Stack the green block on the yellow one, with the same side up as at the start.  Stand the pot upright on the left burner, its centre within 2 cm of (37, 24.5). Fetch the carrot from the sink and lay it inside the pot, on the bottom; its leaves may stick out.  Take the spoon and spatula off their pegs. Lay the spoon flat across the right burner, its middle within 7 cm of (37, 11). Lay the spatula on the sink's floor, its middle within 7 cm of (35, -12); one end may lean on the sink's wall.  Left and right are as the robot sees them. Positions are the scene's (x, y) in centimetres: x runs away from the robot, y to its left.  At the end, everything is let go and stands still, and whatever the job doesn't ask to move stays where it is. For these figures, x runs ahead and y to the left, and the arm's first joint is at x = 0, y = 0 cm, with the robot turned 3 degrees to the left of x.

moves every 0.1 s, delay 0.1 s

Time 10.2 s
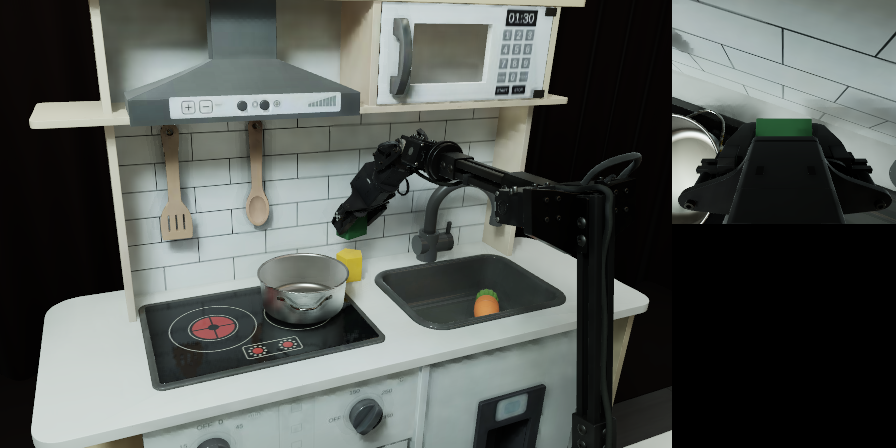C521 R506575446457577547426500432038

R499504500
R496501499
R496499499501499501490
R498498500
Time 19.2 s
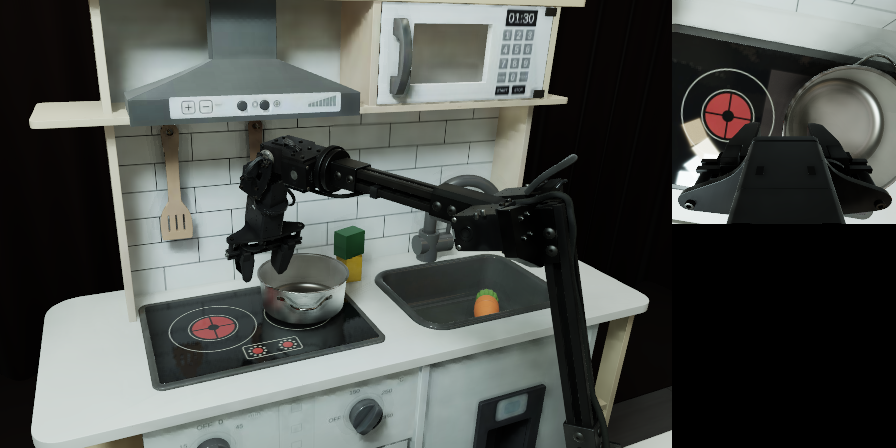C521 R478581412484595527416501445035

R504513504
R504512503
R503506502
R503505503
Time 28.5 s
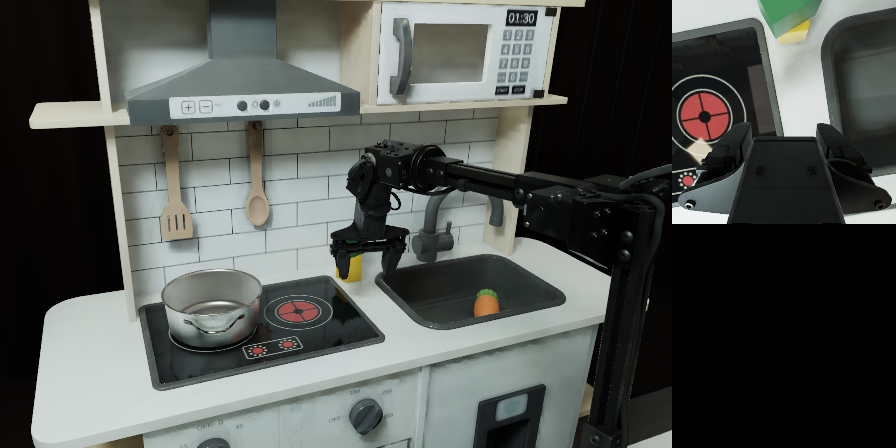C521 R515582421495596527402500481050

R539505515500510500500
R539507515499510500500
R538509515499510500500
R539511515498511499500
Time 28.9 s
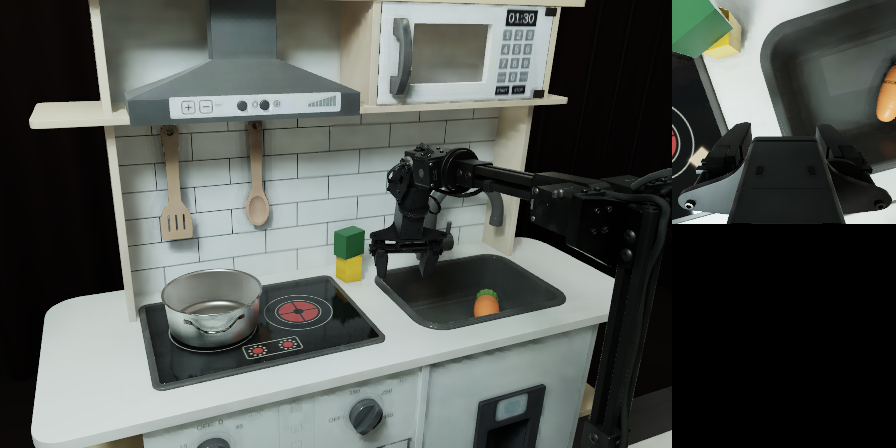C521 R528584426498596527400500492050

R540509515498511499500
R540508517499510500500
R539507517500510500500
R539507516500511500500
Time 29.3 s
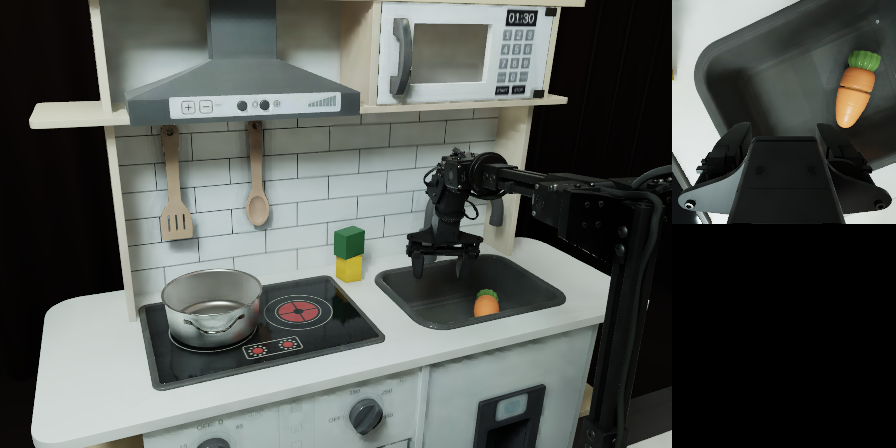C521 R542588431501597525400500504050

R539506516500510500500
R536506514499509500500
R531507512499509500500
R526508509500508500500
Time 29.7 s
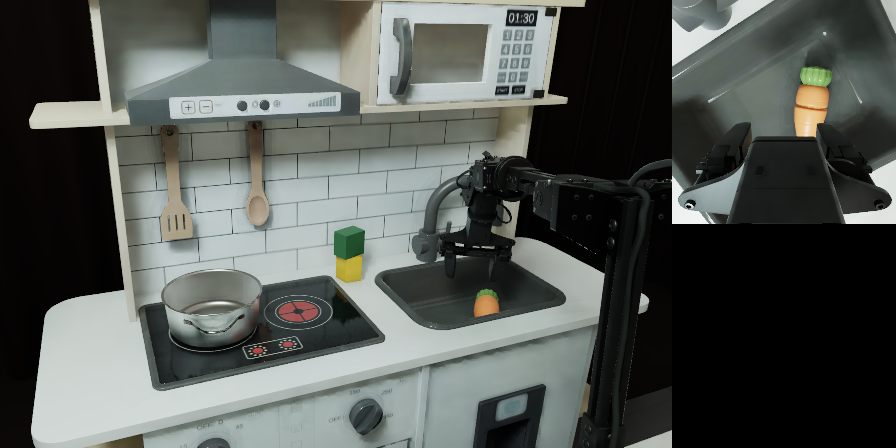C521 R554590436504597525401500516050

R521507507500506499500
R516505505500505499500
R511507503499504499500
R508508502499503499500
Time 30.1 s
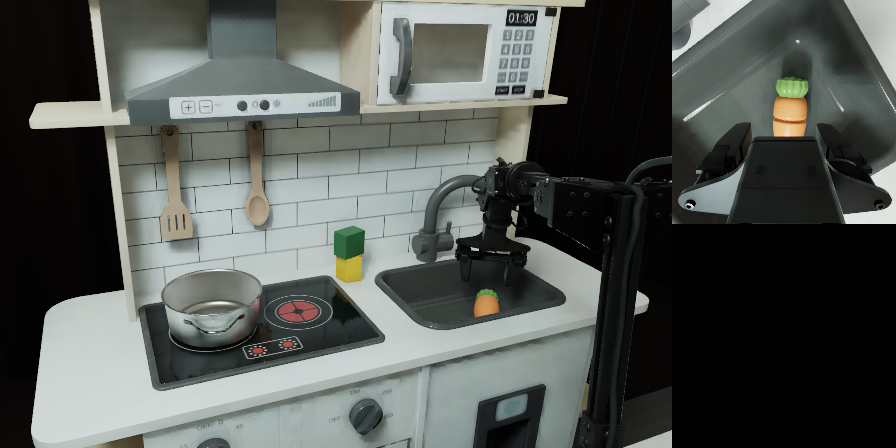C521 R559593438505597524402500520050

R507508501
R507508500499503499500
R507506499499503499500
R503505499
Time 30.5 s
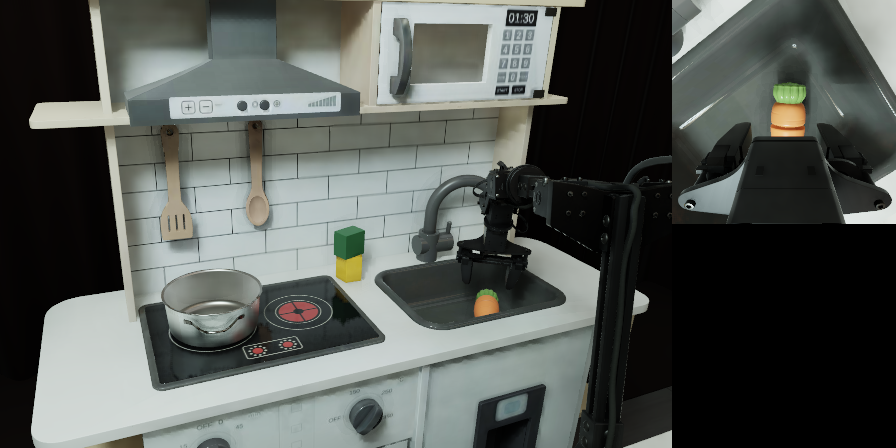C521 R559594439505597524403500522050

R500503500499500499500
hold
R502502500
R502501500
R503501500
R503501500
R503501500
R503501500
R503501500
R503501500
R503501500
R503501500
R503502500
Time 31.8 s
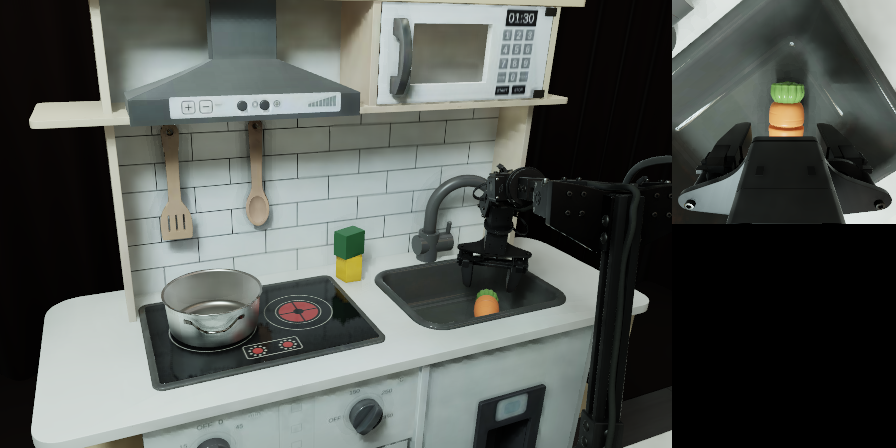C521 R560595439506597524403500523050

R502501500
hold
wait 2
R501509500500502499500
R500516499500503500500
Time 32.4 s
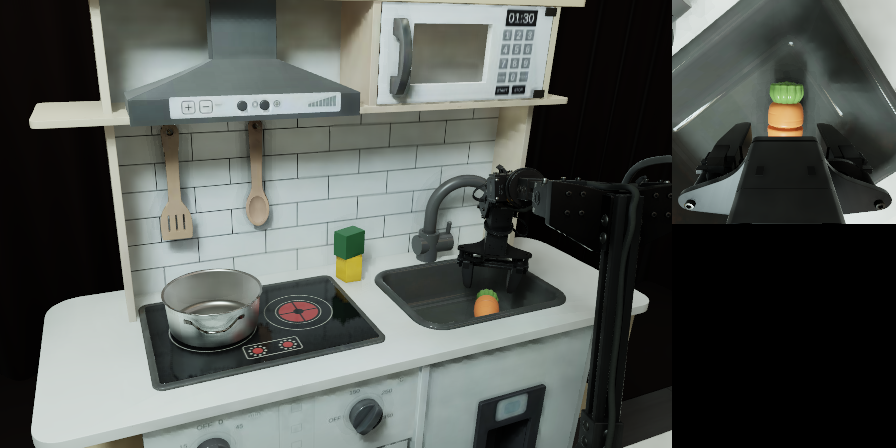C521 R560596439507597524403501524050

R499514499
R500513499
R500513500
R500513499
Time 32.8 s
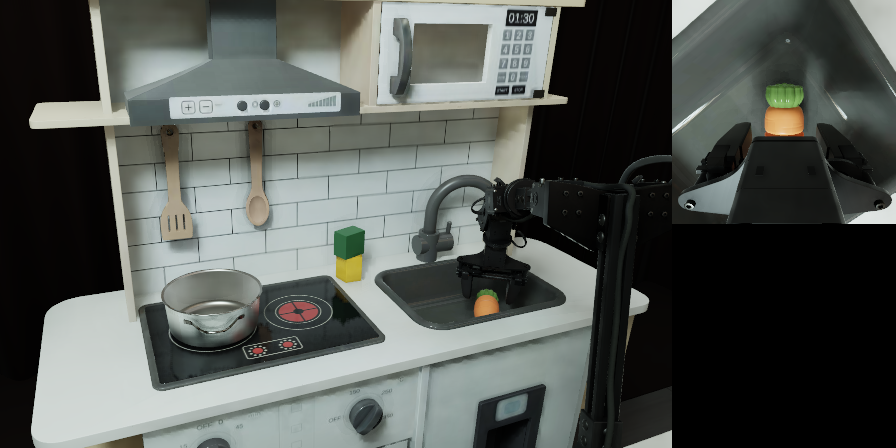C521 R560601439507597524403501525050

R500511499
R501506500
R501506500
R500508500
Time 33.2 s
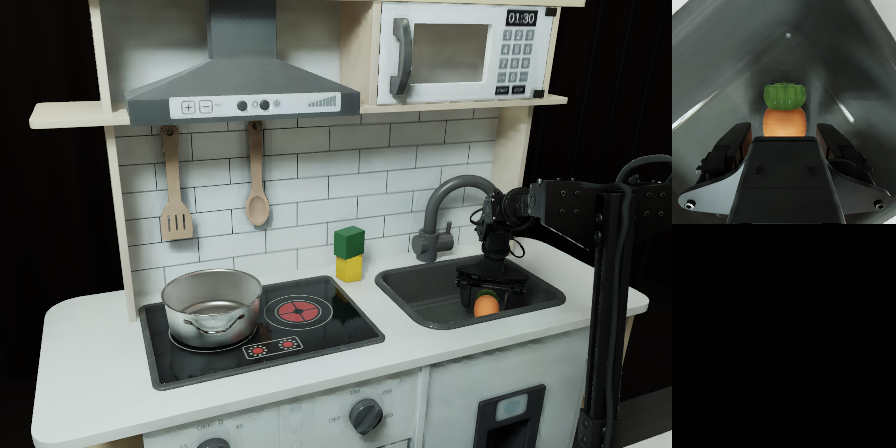C521 R560604439507597524403501526050

R500509499
R500509499
R500506499
R500503500500501500460
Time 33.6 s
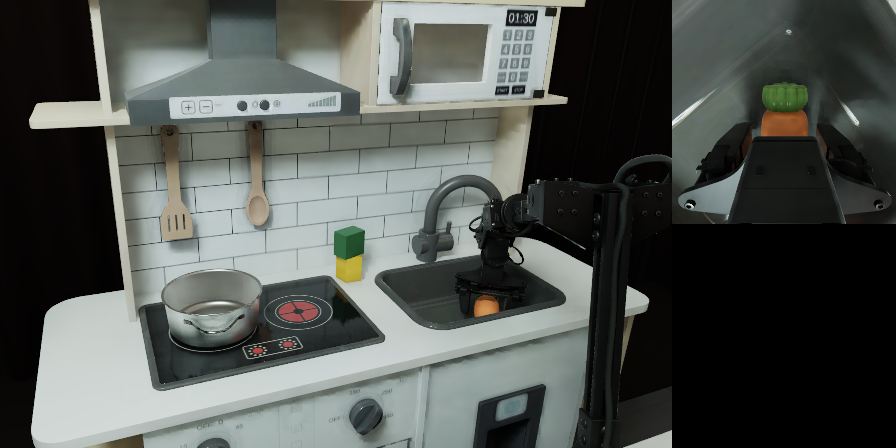C521 R560607438507597523403501526050

R500501500500501500460
R501501500500500500464
R500501500500500500466
R500501500500500500466
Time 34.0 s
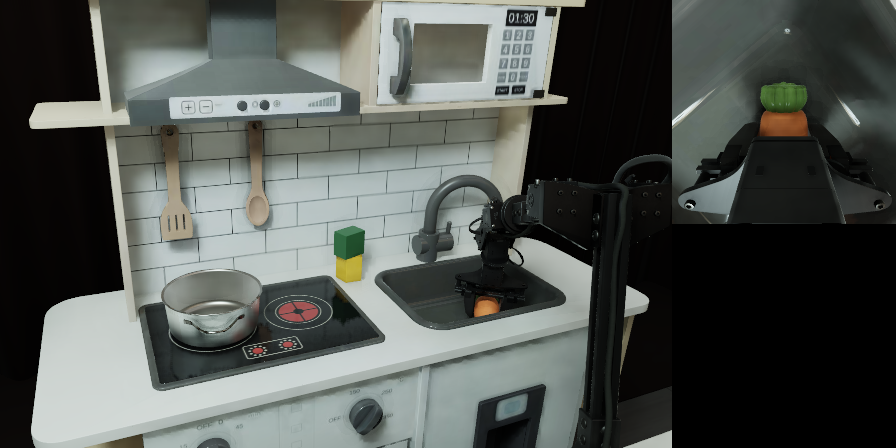C521 R560607438507597524404501526036

R500501500500500500466
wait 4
R499485500501498500490
R497468501503495501490
R490455499503492502490
R484442499504490502490
R475455493503491502490
